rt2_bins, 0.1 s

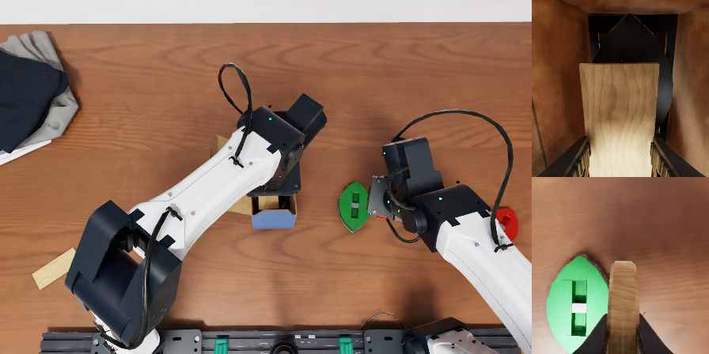R 281 -203 96, 41 -7 -91, -15 -99 1, 16. L 295 26 104, 9 3 -100, 4 -100 -3, 37. Camera 61 32 795, 34 0 -94, 0 -100 0

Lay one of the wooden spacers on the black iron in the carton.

0 128 128 128 128 128 128 255 129 128 125 128 128 128 173
